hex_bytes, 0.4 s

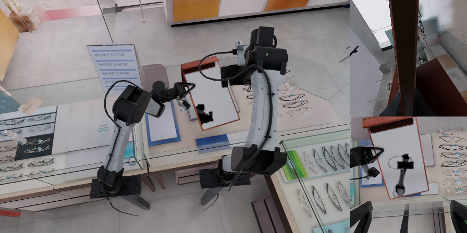R 206 571 469, -7 87 49, 99 2 10, 97. L 67 802 619, 92 -2 38, -10 95 29, 10. Camera 1090, -2 87 49, 100 2 0

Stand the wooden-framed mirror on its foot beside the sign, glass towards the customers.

80080080080080080000078273B83281C819777FFF
